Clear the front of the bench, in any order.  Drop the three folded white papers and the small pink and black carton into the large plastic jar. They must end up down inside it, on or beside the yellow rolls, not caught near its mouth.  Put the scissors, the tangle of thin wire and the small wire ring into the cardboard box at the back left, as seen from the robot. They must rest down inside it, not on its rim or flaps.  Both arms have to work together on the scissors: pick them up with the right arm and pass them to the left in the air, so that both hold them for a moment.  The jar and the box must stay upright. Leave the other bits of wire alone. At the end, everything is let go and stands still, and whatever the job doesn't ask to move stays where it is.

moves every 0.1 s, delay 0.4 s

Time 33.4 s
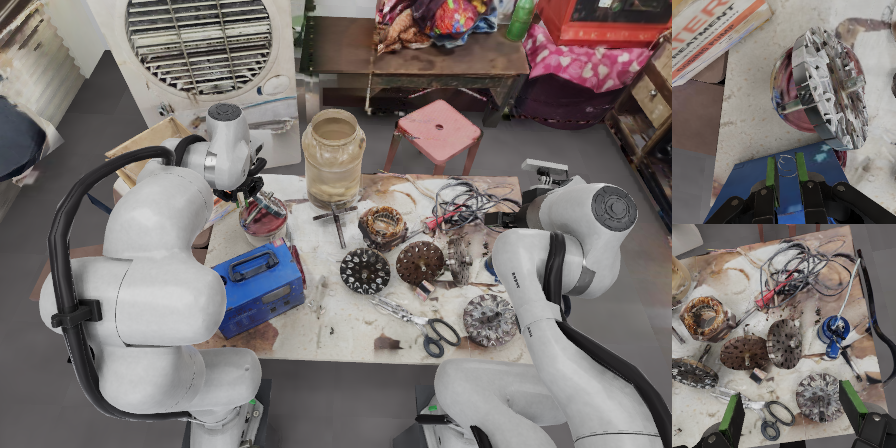C556 R602693377501587550600503493088e580653227 L435731420492600506595505532020e436625303

L470493517500497500490
L471494517500497500490
L472496518500497501490
L471496518501497501490
L471499518501497501490
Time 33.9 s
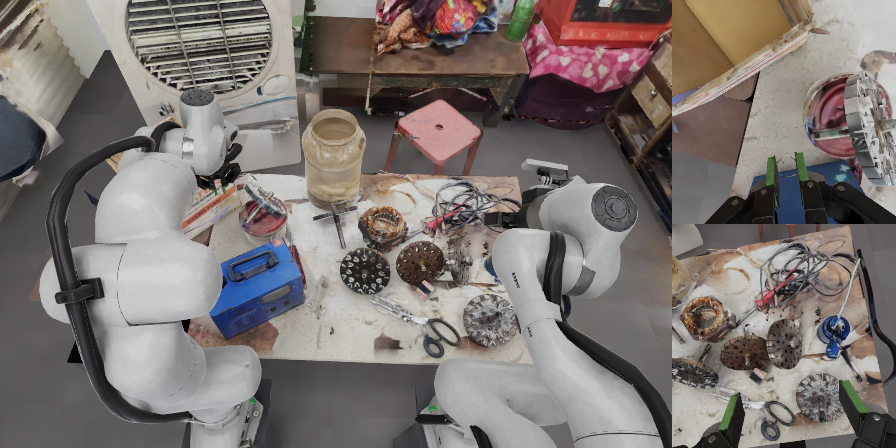C556 R602693377501587550600503493088e580653227 L418728428491599506592506538020e433626310

L471502519500497500490
L472505520500497500490
L474509521500497500490
L476511520501497500490
L476514520501497501490
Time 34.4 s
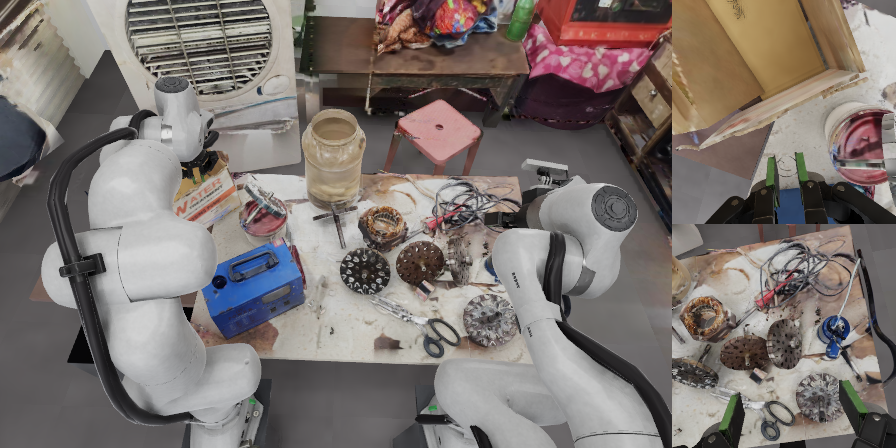C556 R602693377501587550600503493088e580653227 L402727437489599507590507544020e429629319

L477517520
L480520519
L482522519500499500490
L485525518
L488526517501499499490
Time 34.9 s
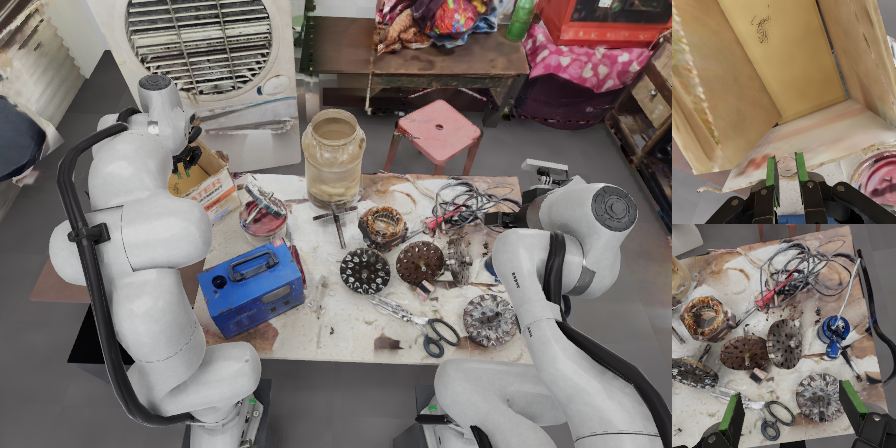C556 R602693377501587550600503493088e580653227 L389735447487599507587508549020e425634331

L489527516
L489528515501499499490
L490528515
L493530516500499500490
L491529515
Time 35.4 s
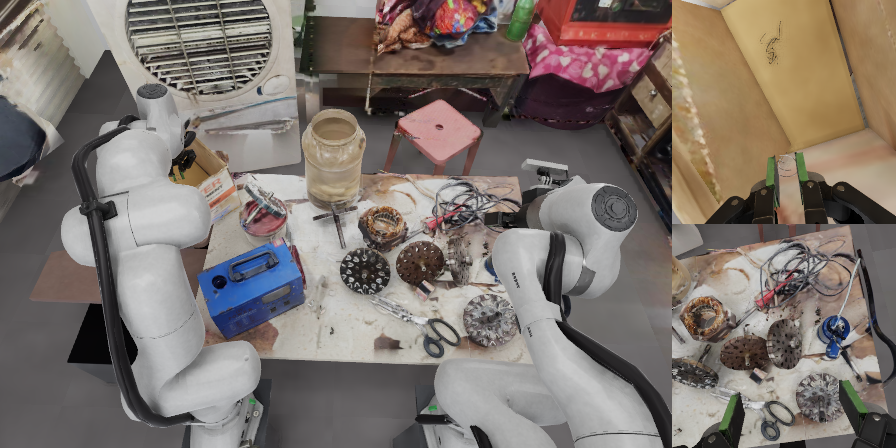C556 R602693377501587550600503493088e580653227 L380749455487599507586508551020e420642343

L491528515501498500490
L491528515
L491529515
L491529516
L492526514501499499490
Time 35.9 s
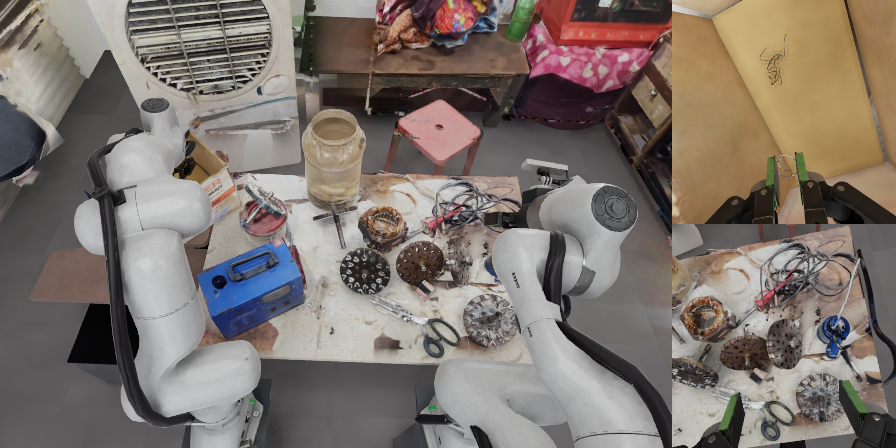C556 R602693377501587550600503493088e580653227 L375765462486599507585508553020e417653353

L495516510
L496511508
L496509507
L497513507500499500490
L498511506
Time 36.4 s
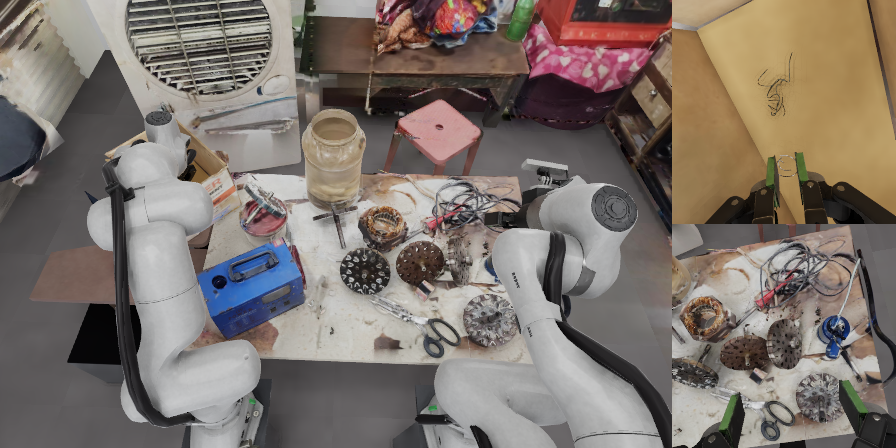C556 R602693377501587550600503493088e580653227 L370780468486599508584508554020e414664361

L498506506
L498504504
L498505504
L499505504
L499504504
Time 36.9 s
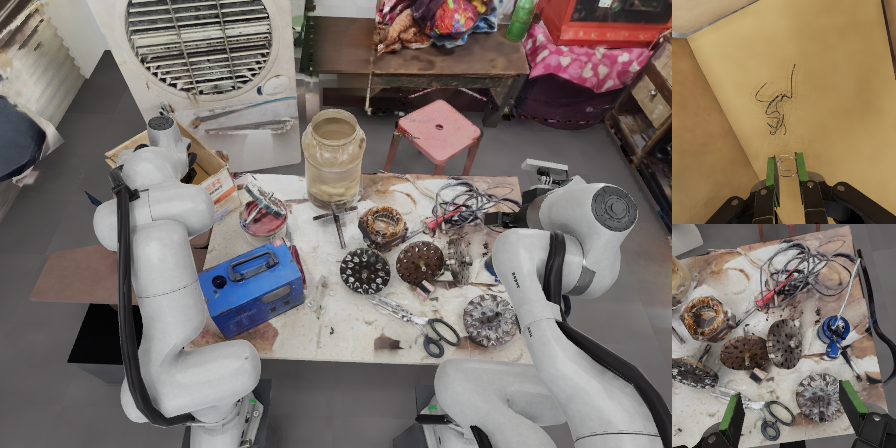C556 R602693377501587550600503493088e580653227 L369786471485599508583508555020e413670364

L499503503
L500501502
hold
L500498501
L500498501
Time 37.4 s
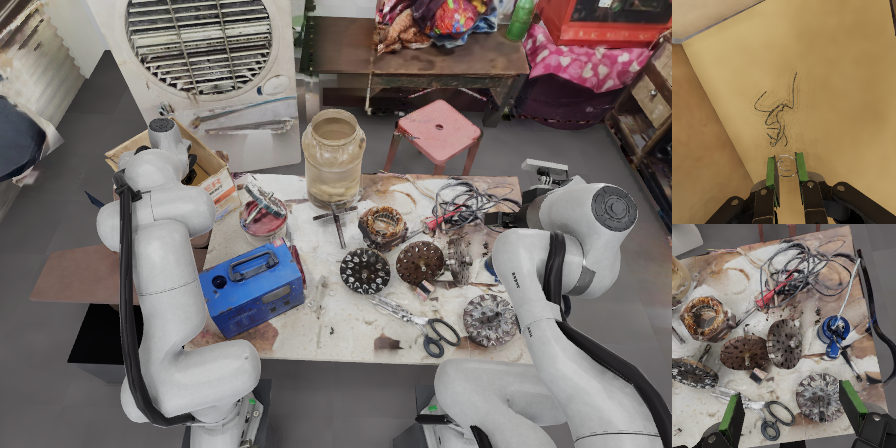C556 R602693377501587550600503493088e580653227 L367789472485599507583509555020e412672366

hold
hold
hold
hold
hold
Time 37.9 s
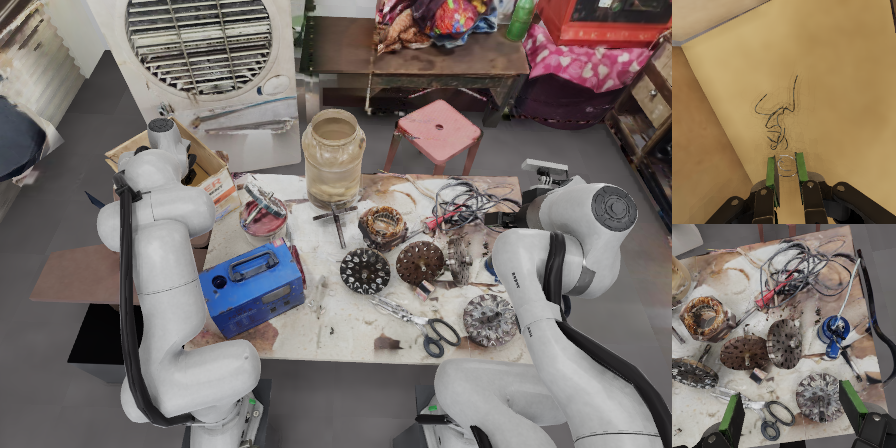C556 R602693377501587550600503493088e580653227 L367789472485599508583508555020e412673366

L500499500500499500514
L500499500500499500514
L500499500500500500514
L500500500500500500508
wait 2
R491508498498499500460 L505490495
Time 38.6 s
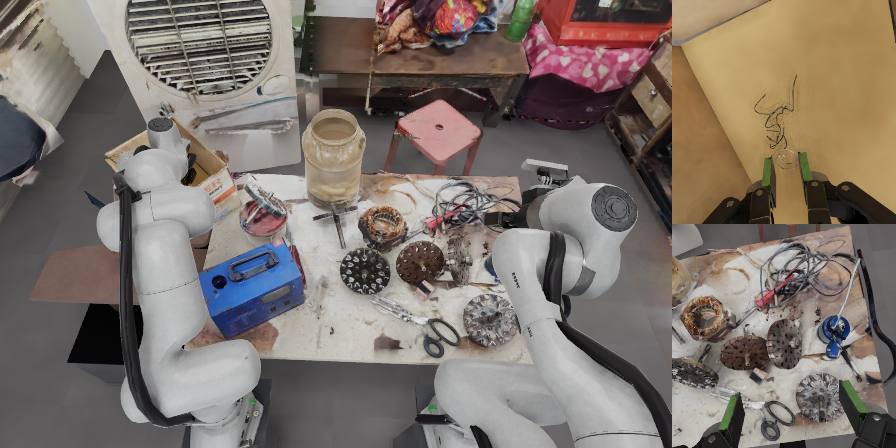C556 R602693377501587550600503493088e580653227 L367789472486599508583508555034e412673366

R482516495497498500460 L510480490
R475521494496498500460 L514470485
R475520493497498499462 L514469484
R475521493496498499472 L512471484
R482515495497499500482 L509480489
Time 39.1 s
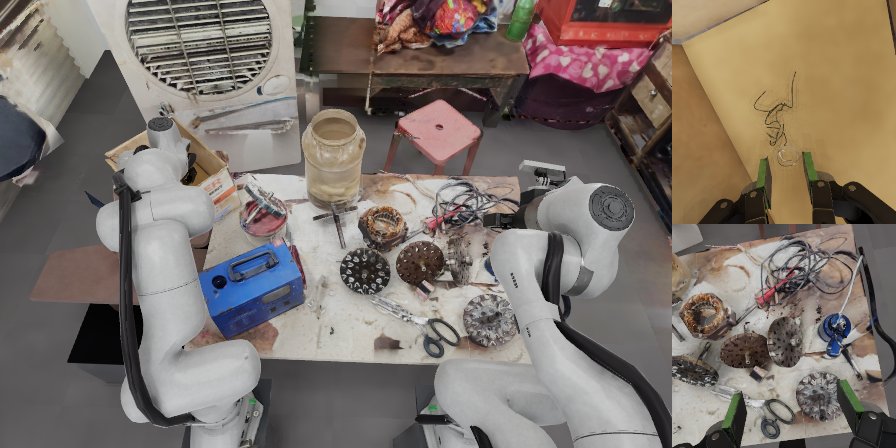C556 R599696376500588547600503495074e581654227 L369785471486599508583507555034e413669364

R483514495497498500492 L509480488
R479516495497498500500 L511477487
R473522493496498500500 L513469484
R482515496498498500500 L510476488
R483514496498498500500 L508481488
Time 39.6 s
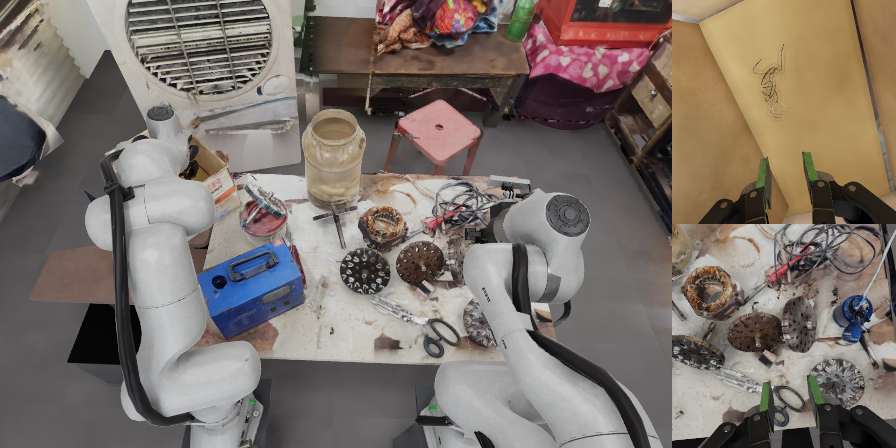C556 R588705373500591542600501498036e582655226 L376772465486599508583507555034e417656356

R480517495497498500500 L510479487
R474523493495498499500 L514469484
R482515496497499500500 L510476487
R482514497497499500500 L509481489500501500500
R479517496497498500500 L510479488501503500500
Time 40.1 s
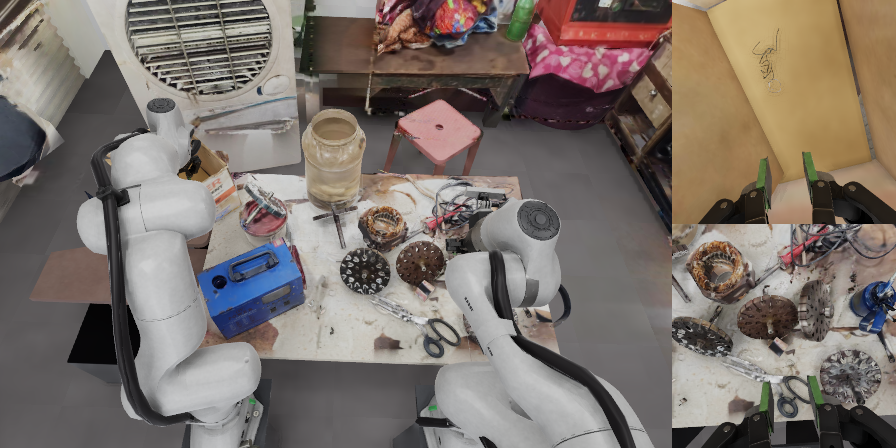C556 R577715369499593535600500502036e585654226 L382759459486599508583507555034e420647349

R473523494496497500500 L514468484501504499500
R482515497497498500500 L511476486
R483515496497499500500 L509481489501503499500
R480517496497499499500 L512480489502504499500
R473522494496498500500 L516470484502504498500
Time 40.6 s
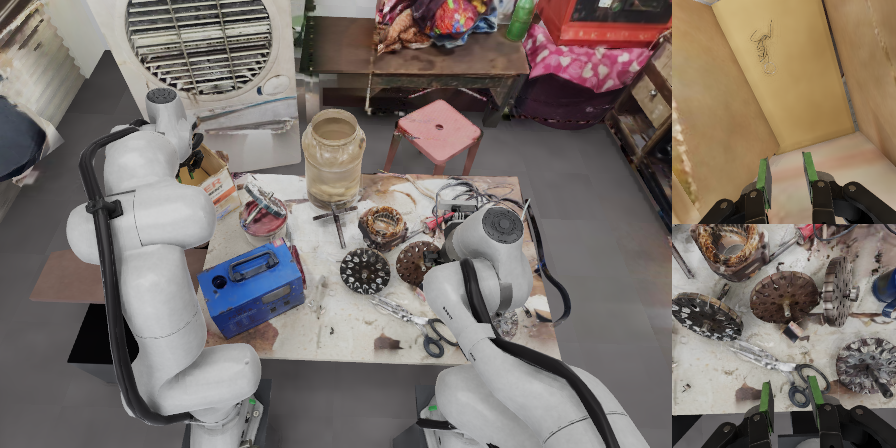C556 R566724366499596529600500506036e587651229 L388744453487599509585506552034e424639339

R481516497497498500500 L510477486501503499500
R483515497497498500500 L510481489501503499500
R480517496497498500500 L512479489501504499500
R473522494496498500500 L516469485502505498500
R481516497 L510477487501503499500
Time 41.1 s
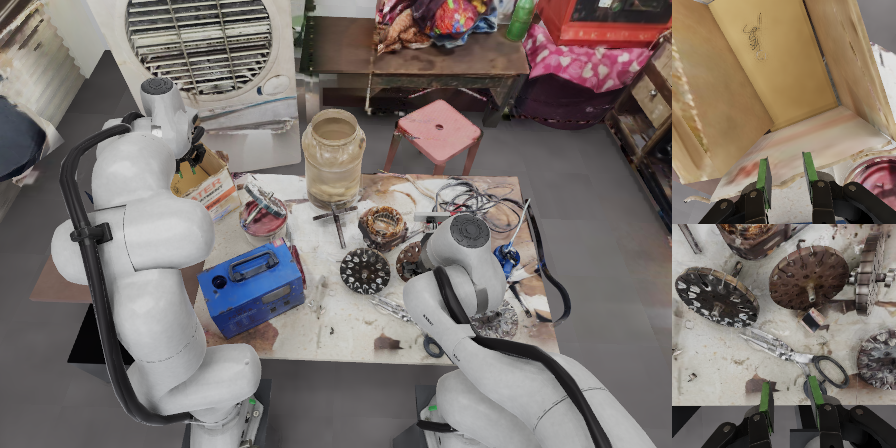C556 R557733363498597522600499509036e590646235 L394731446489599512588504548034e427632326

R481516497497499500500 L509482489501503499500
R477518494496498500500 L512480488501504499500
R471524493495497499500 L516469484501504498500
R472523495496497499500 L509481488
R473523494496498500500 L502498498
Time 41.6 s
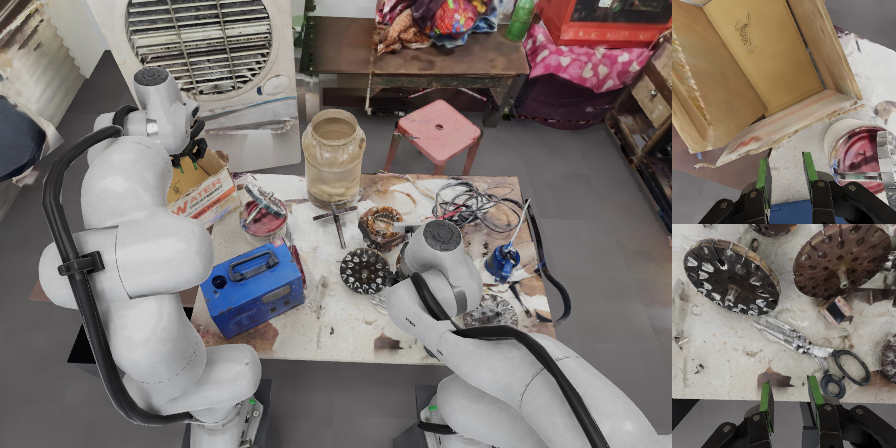C556 R547741360499599517599499512036e589638245 L400720441492599515591501542034e429628316

R472523494496498500500 L499507503
R473523494496498500500 L499501502
R472523495497499500500 L499497500
R472523494497499500500e481492532
R472523493e480495531
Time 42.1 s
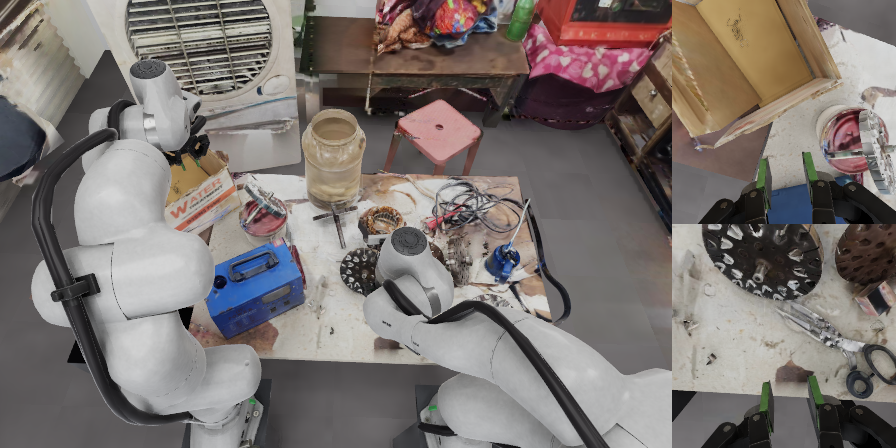C556 R534754355500600508598499517036e584631260 L404713437494599516592500539034e430626310

R473523494499499500500
R474523495499499500500
R474524495
R475521496499500500500
R479518496499499500500
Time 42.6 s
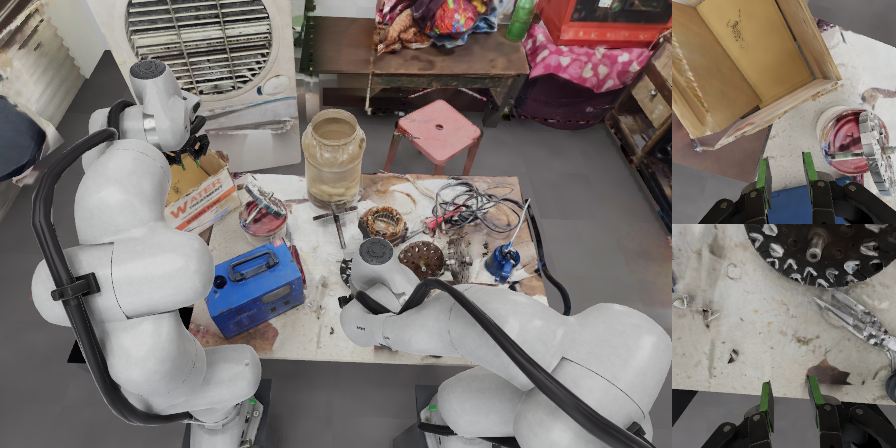C556 R520766351500600504598499520036e575627277 L404713437494599516592499539034e430627310

R484514497
R487511498
R489510498499500500500
R491508499
R492506500
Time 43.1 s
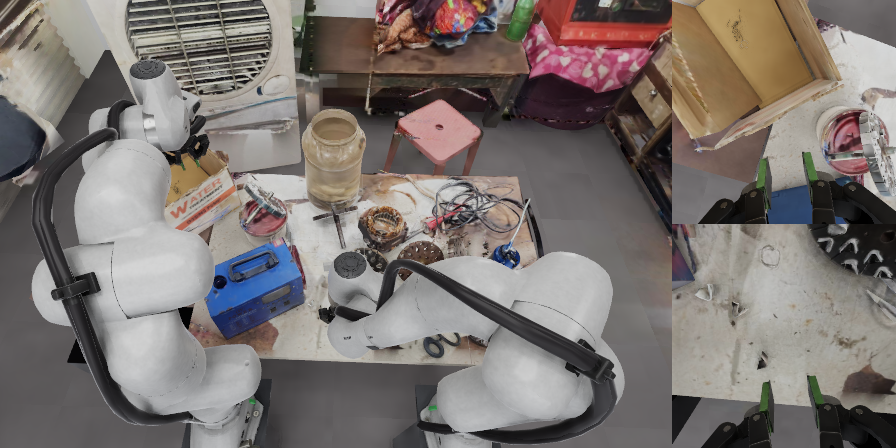C556 R508776348500600501598500521036e569627294 L404713437494599516592499539034e430627311

R493505499
R494505498
R494505499
R494505499
R496504500
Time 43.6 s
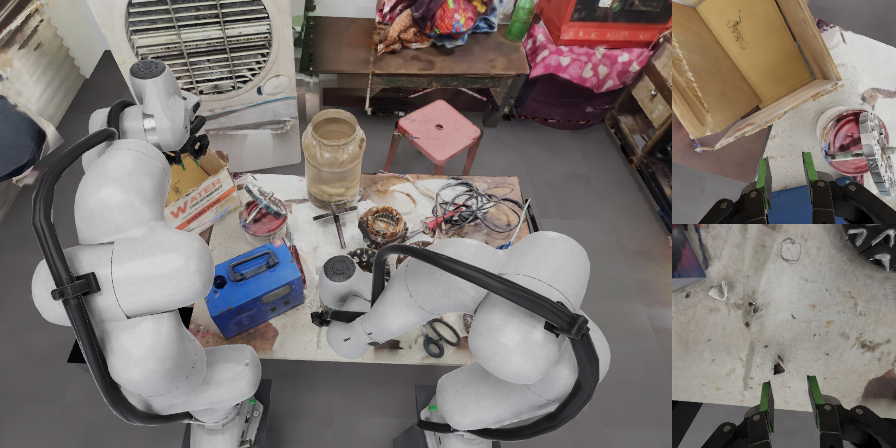C556 R504779347500600500598500521036e567628303 L404713437494599516592499539034e430627311

R498502500
hold
hold
hold
R499509501
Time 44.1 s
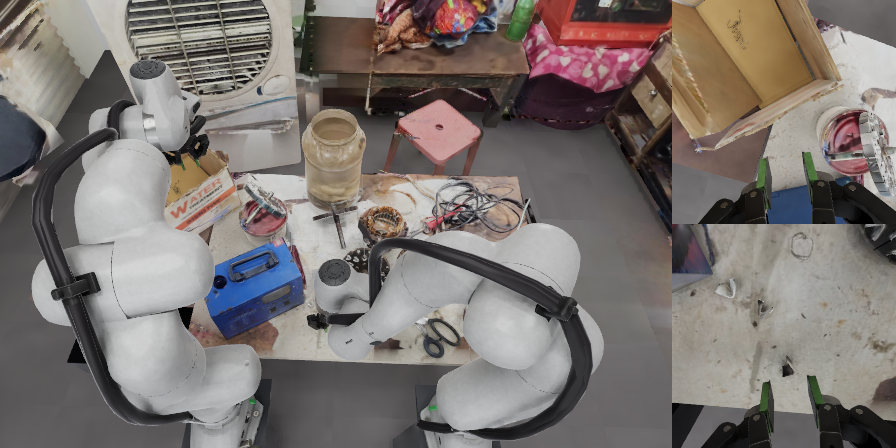C556 R502781346500600500598500521036e566629307 L404713437494599516592499539034e430627311

R499515501
R499519500
R500511502
R499506501
R499506500
R499509500
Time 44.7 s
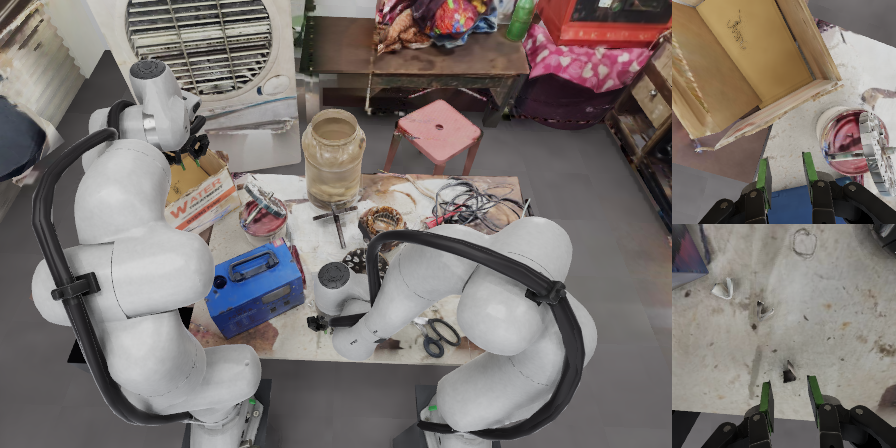C556 R502786346500600500598500521036e565631312 L404713437494599516592499539034e430627311

R500509501
R500507501
R499506500
R499506500
R499504500
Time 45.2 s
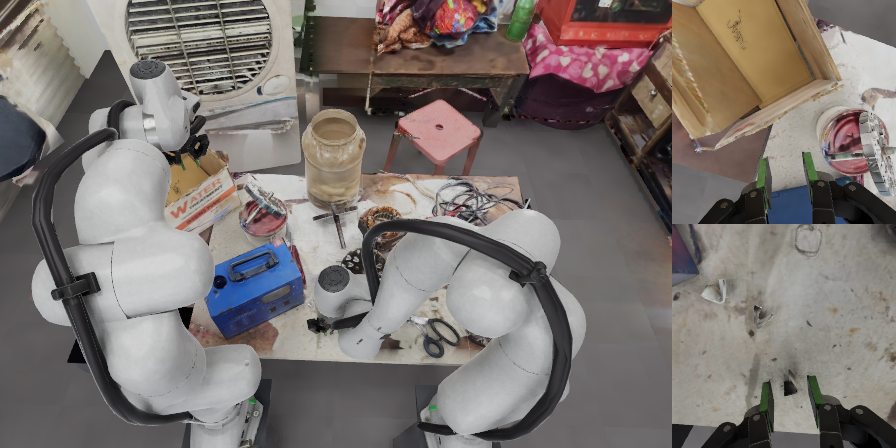C556 R502790346500600500598500521036e563633317 L404713437494599516592499539034e430627311

hold
hold
hold
hold
R500500501500499500464
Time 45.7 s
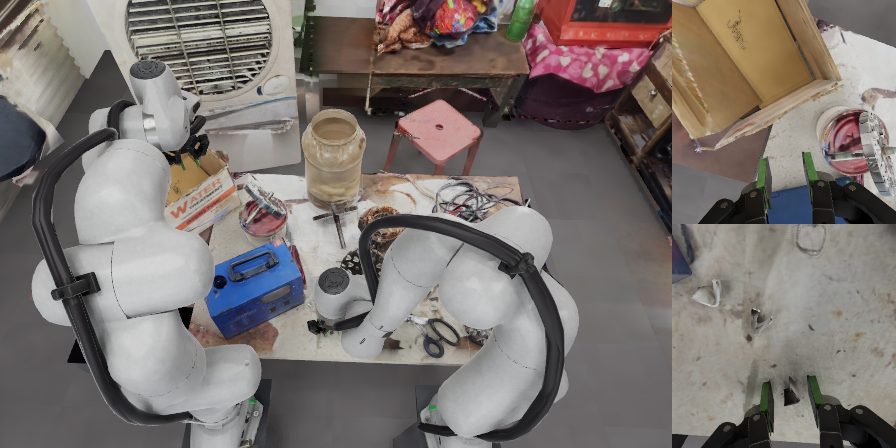C556 R502792346500600500598500521036e562634320 L404713437494599516592499539034e430627311

R500499501500499500464
R500500501499500500468
R501500500499500500478
R500500500500499500487
R499500499500500500488
R500500500500500500488
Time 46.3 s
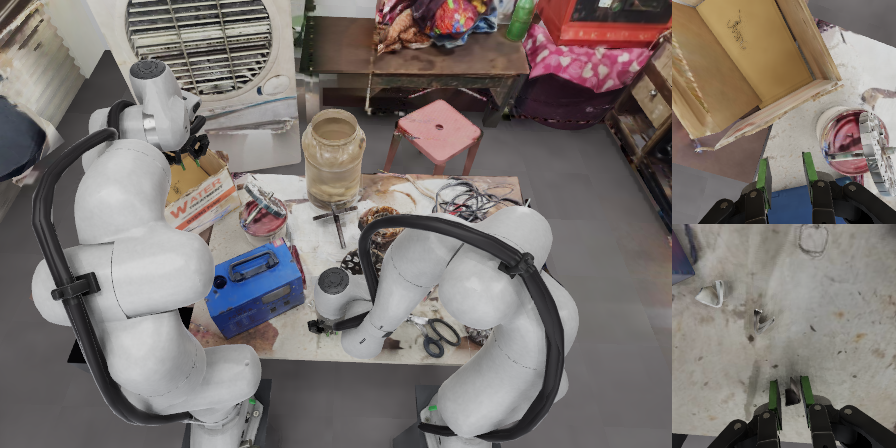C556 R502792347500600500598500521013e562634320 L404713437494599516592499539034e430627311

hold
hold
hold
hold
R500487500
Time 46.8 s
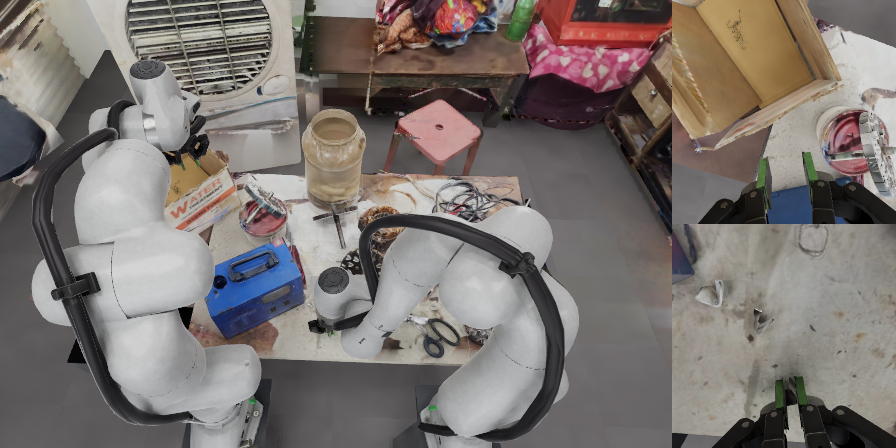C556 R502792346500600500598500522013e563634319 L404713437494599516592499539034e430627311

R500475500
R503458513502500500490
R504452524504500500490
R505455538505500501490
R504461541506500501490
R505466545506500501490
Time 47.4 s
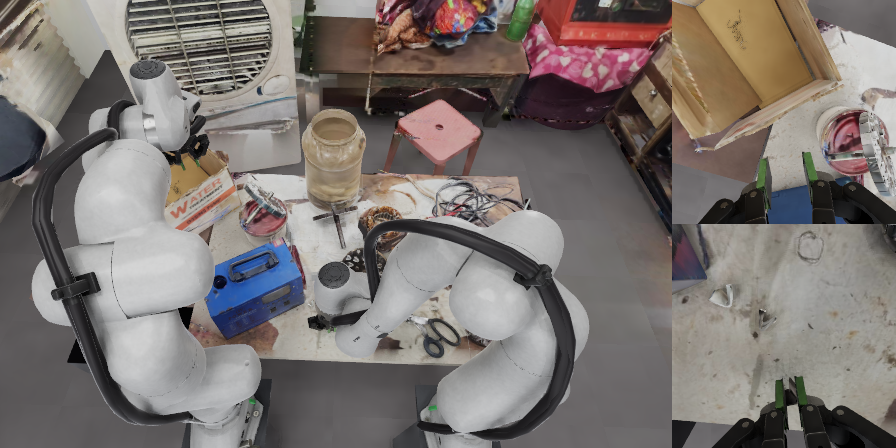C556 R501783349499600501598500522013e565631312 L404713437494599516592499539034e430627311

R506465546507500501490
R504463546507500501490
R504463544507500500490
R505464545504500500490
R505463545
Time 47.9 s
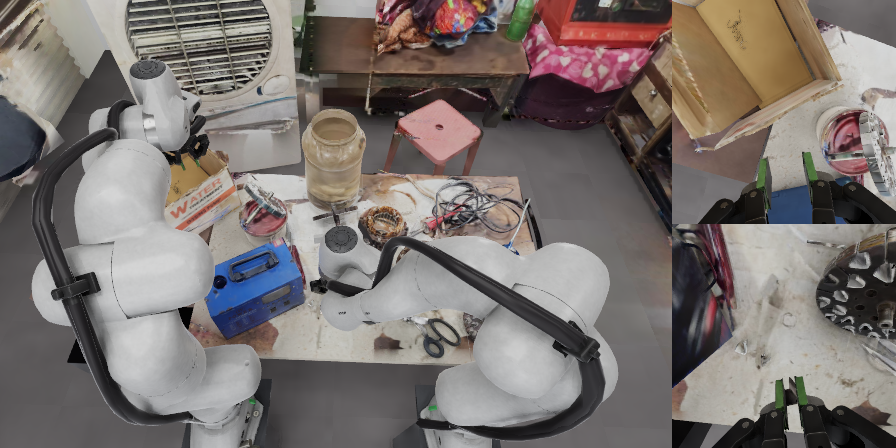C556 R503761371496599513598501522013e569627296 L404713437494599516592499539034e430627311

R504463546
R501464545
R501464546
R502464546
R502463546
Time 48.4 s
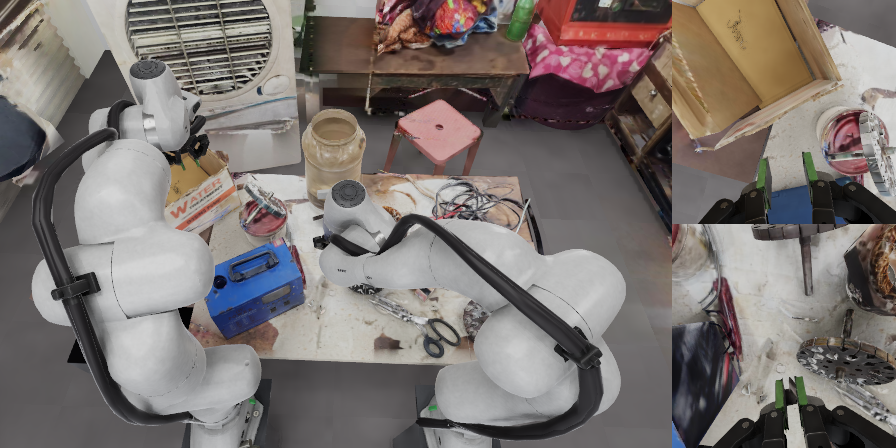C556 R504742395495598519598501522013e571627298 L404713437494599516592499539034e430627311

R502464545501500499490
R502464546
R502465546
R502469547
R502472548
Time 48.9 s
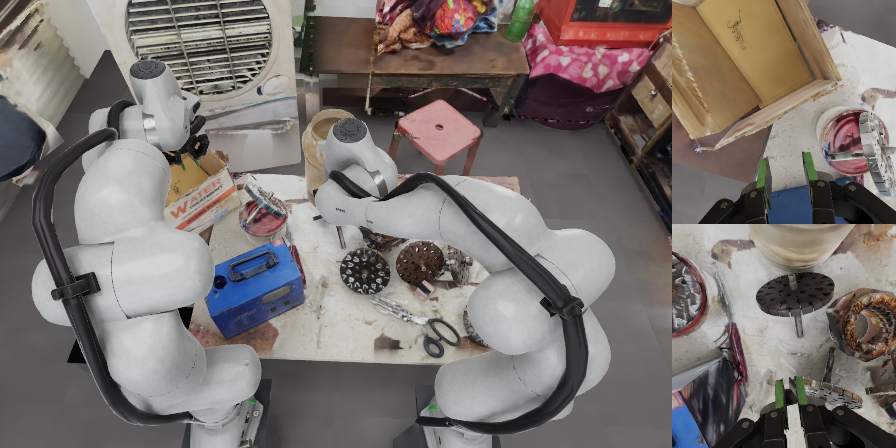C556 R504723419495598520598501522013e572629310 L404713437494599516592499539034e430627311

R501480541
R501484536
R501487533
R501489535503500500490
R501492537505500500490
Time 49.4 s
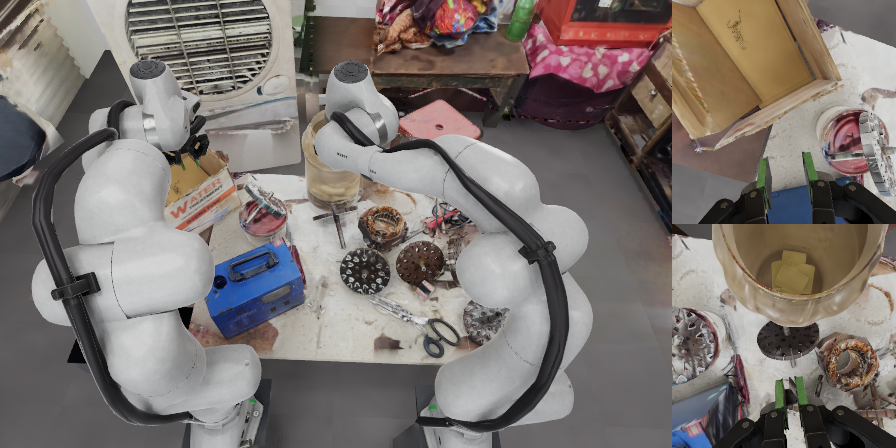C556 R504708442495598520598501522013e572635327 L404713437494599516592499539034e430627311

R501495534506500500490
R500497521504500500490
R501499518503500500490
R501501518503500500490
R500502520503501500490
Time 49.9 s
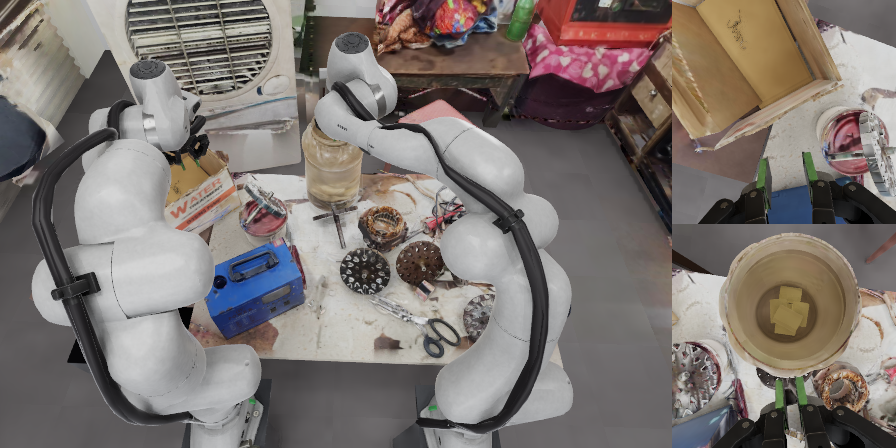C556 R504703460494597525598500522013e570644339 L404713437494599516592499539034e430627311

R500502516503501500490
R500499512503500500490
R501499510
R501501510502500500490
R500500509
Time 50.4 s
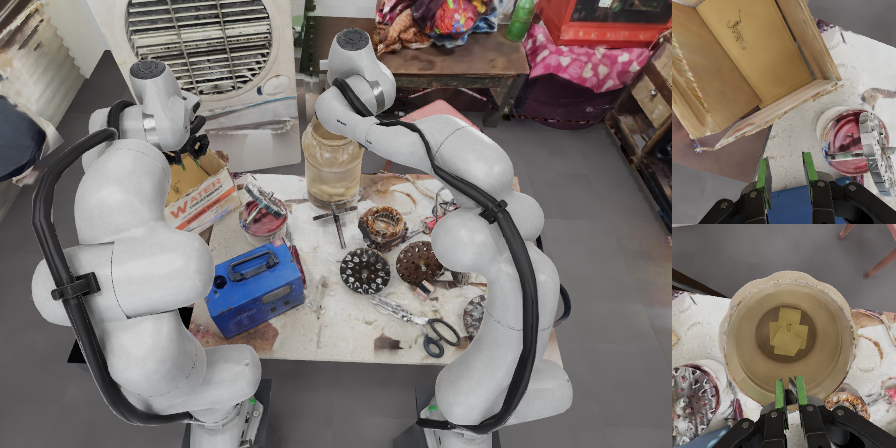C556 R504704468493595530598500522013e569649344 L404713437494599516592499539034e430627311

R500500507
R501500507502501500490
R501500507
R500500504
hold
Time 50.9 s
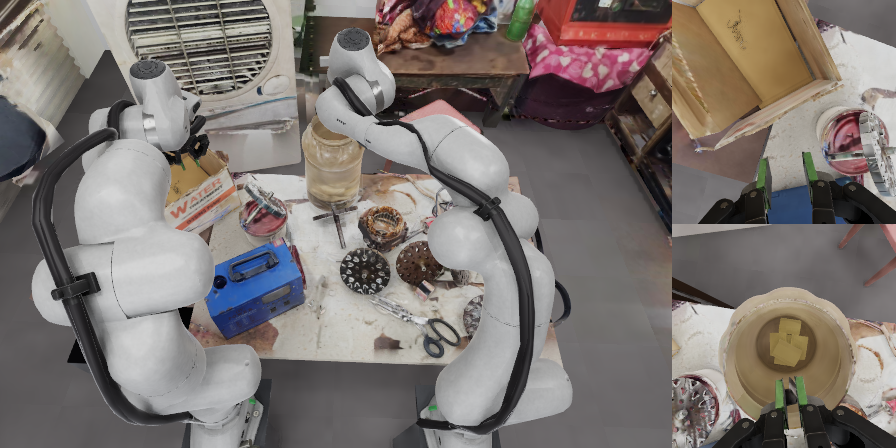C556 R504704472492594532597500522013e568651346 L404713437494599516592499539034e430627311

hold
hold
hold
hold
hold
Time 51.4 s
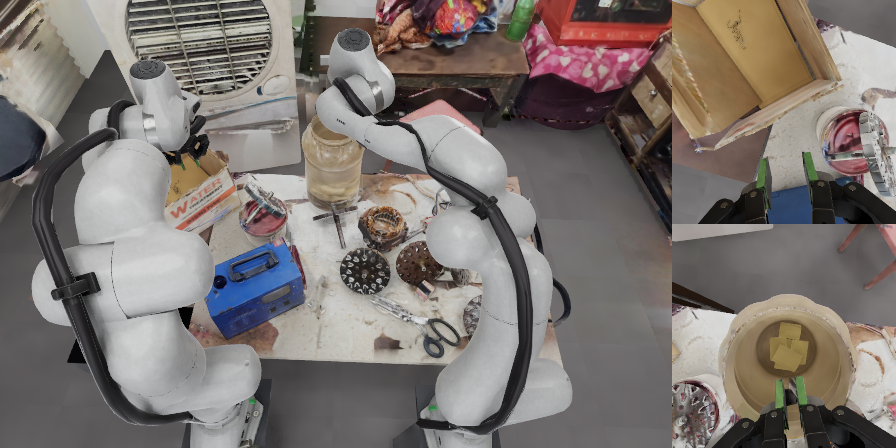C556 R504705474492594533598500522013e568652347 L404713437494599516592499539034e430627311

hold
R500499500500500500526
R500499500500500500526
R500499500500500500525
R500500500500500500516
R500500500500500500506
hold
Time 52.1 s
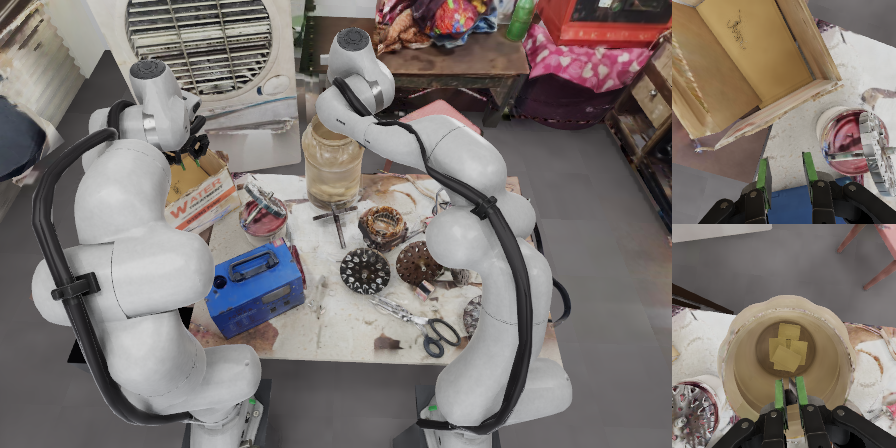C556 R504704474493594533598500522022e568652347 L404713437494599516592499539034e430627311

hold
hold
hold
hold
hold
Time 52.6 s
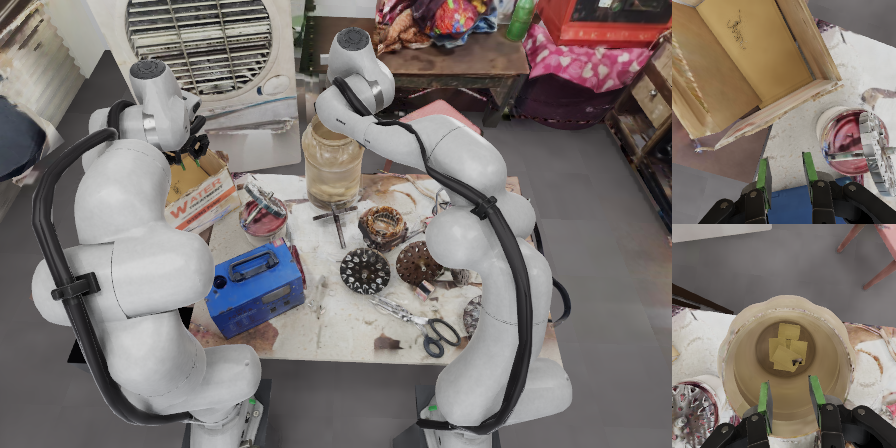C556 R504704474493594533598500522039e567652347 L404713437494599516592499539034e430627311

hold
hold
hold
hold
R500499488499500500500
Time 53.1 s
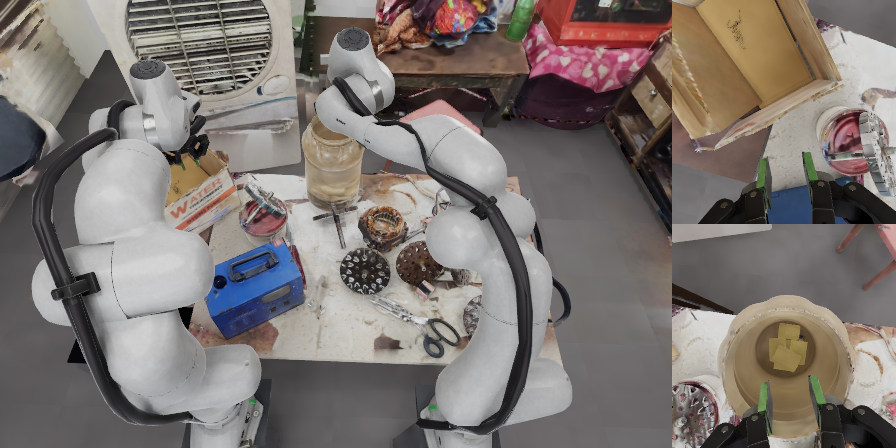C556 R504704474493594533598500522039e568652347 L404713437494599516592499539034e430627311

R500497475497500499500
R499497463496500499500
R500499462496500500500
R500503463495500500500
R500506464497500500500
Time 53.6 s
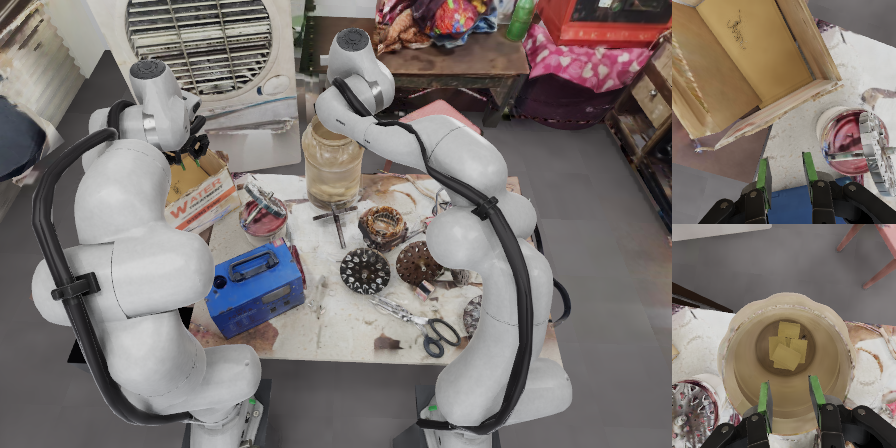C556 R504704470493595532598500522039e568649344 L404713437494599516592499539034e430627311

R499508463498500500500
R499511463499500500500
R500513465
R499515467
R500517467
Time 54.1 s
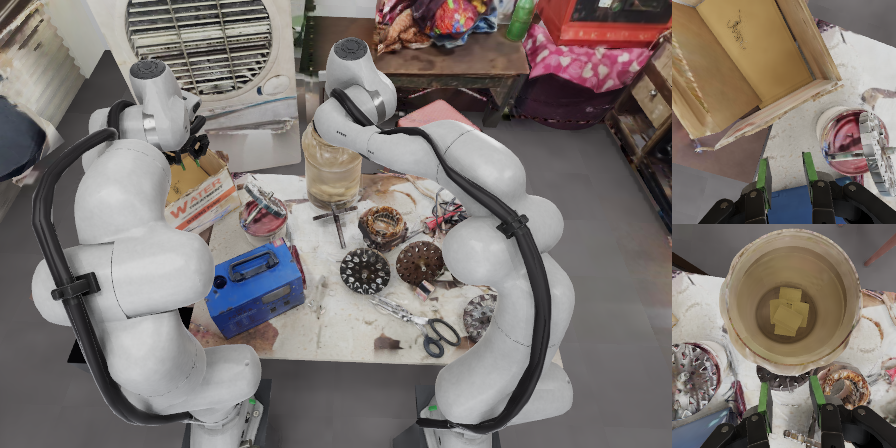C556 R504705451495597525598500522039e571639332 L404713437494599516592499539034e430627311

R500518468
R500519469
R500520469
R500521470
R500522471
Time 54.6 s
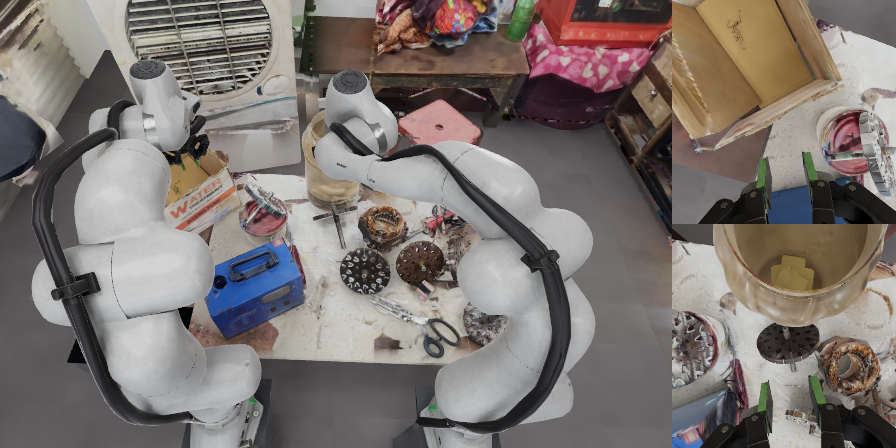C556 R504713434495597525598499522039e572632319 L404713437494599516592499539034e430627311

R500523472
R500523471501500501500
R499522471
R499521471
R500522471
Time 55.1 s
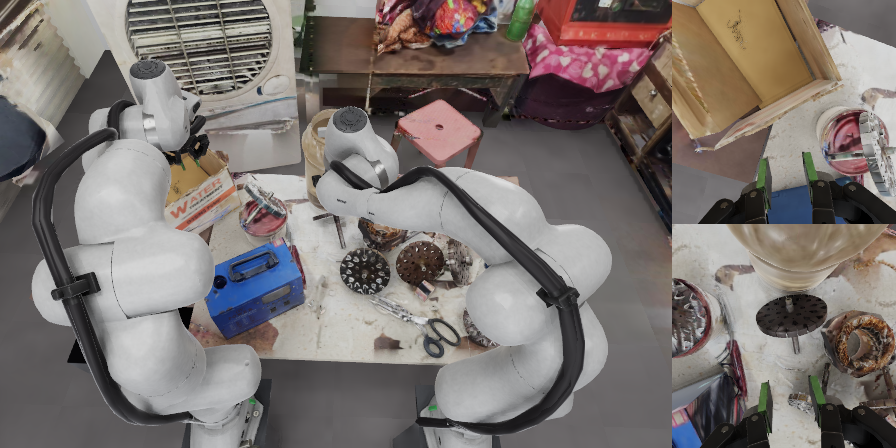C556 R504724419495597525598500522039e572628308 L404713437494599516592499539034e430627311

R500522471
R500522471502500500500
R499522472
R500523472
R501523472
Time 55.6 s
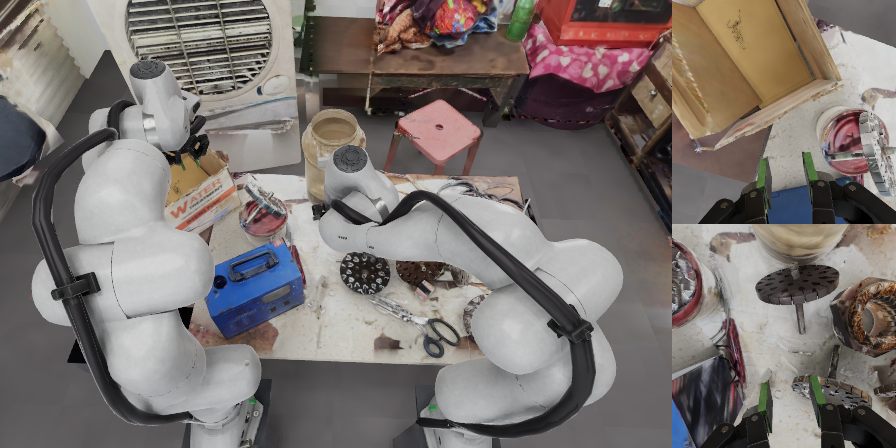C556 R504735404494597525598500522039e572627300 L404713437494599516592499539034e430627311

R500522473
R499523473
R498524473
R497525474
R496525475
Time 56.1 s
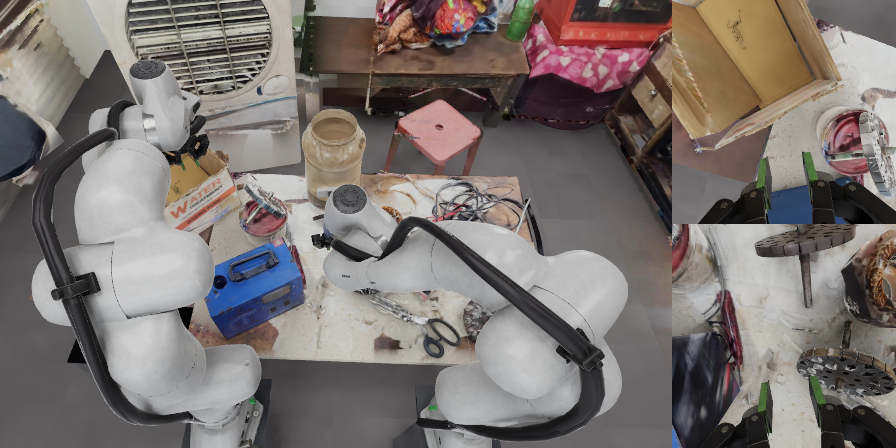C556 R504747390494596526598500522039e571626295 L404713437494599516592499539034e430627311

R495526477
R495528479498500500500
R493529479495500500500
R492528481493500499500
R495516490496500499500
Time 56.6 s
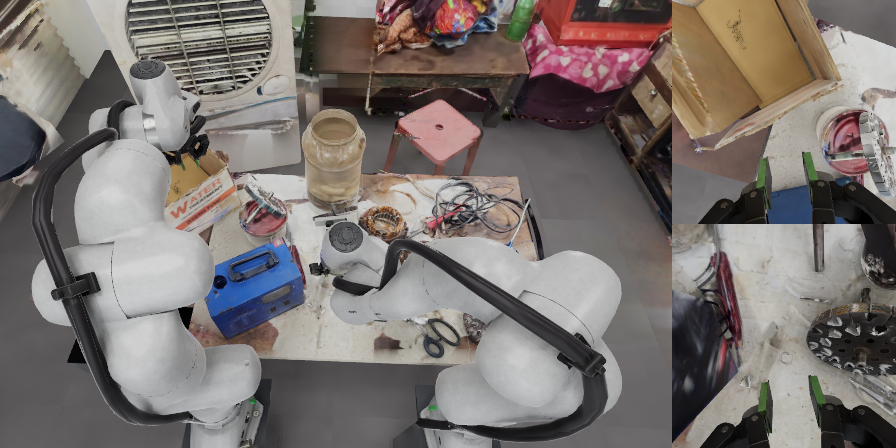C556 R502760376495596527598499522039e570627296 L404713437494599516592499539034e430627311

R495514492494500499500
R494514492492500498500
R492518489490500498500
R494512495493500499500
R497509496496500499500
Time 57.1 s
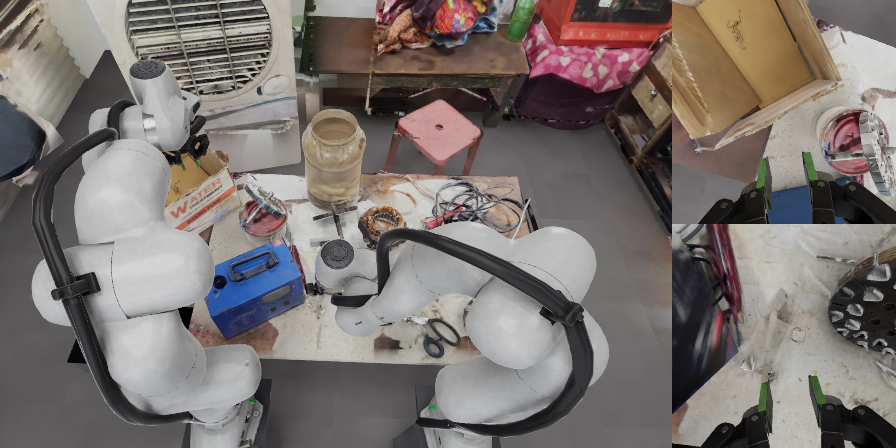C556 R499771368496598518598500522039e568629307 L404713437494599516592499539034e430627311

R497508495496500499500
R496508496496500499500
R497507498497500499500
R498507498497500499500
R497507497
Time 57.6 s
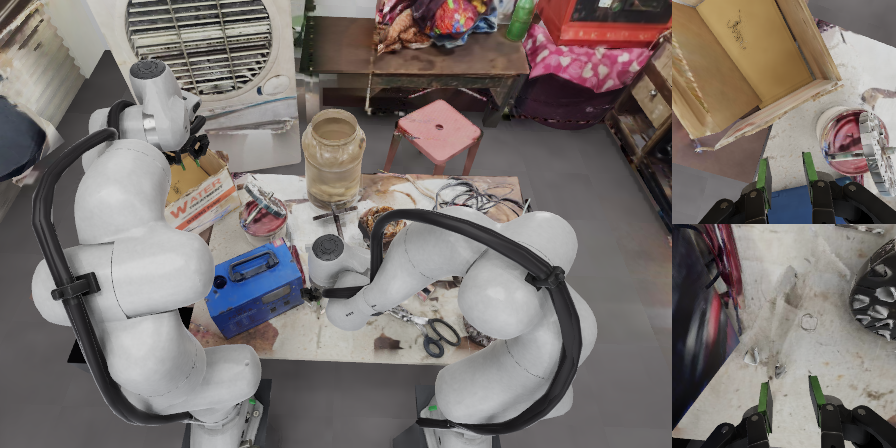C556 R496777364499600506598500522039e568631316 L404713437494599516592499539034e430627311

R497506497497500500500
R498504498
R500502499
hold
hold
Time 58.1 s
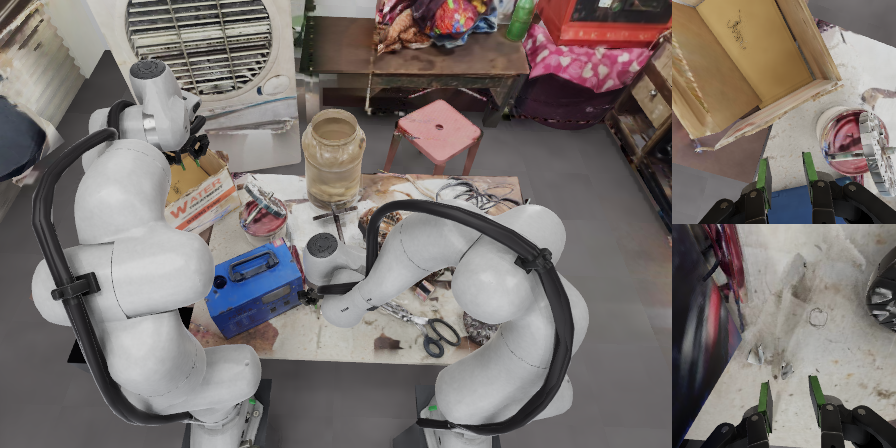C556 R495781363500600501598500522039e567634321 L404713437494599516592499539034e430627311

hold
R501509499
R501516499
R500518500
R499511501
R499507501
R499507500
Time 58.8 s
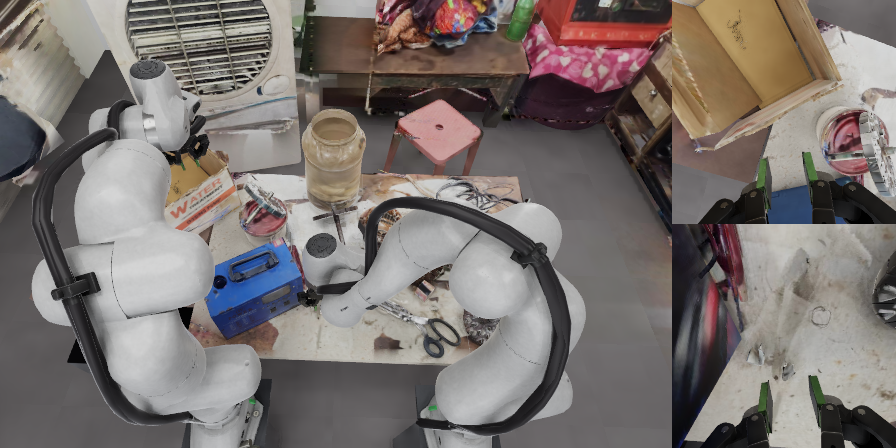C556 R495784362500600500598500522039e566635324 L404713437494599516592499539034e430627311

R499509501
R499508501
R499506500
R499506500
R499506501
